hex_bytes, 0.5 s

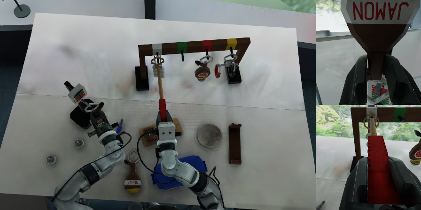R 26 907 325, -9 9 99, 100 0 9, 22. L -209 949 342, -49 12 87, -87 0 -49, 19. Camera 1132, 1 93 37, 100 -1 0

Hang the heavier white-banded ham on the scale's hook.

79680280D800800800FFF8E883289D800800800EE7
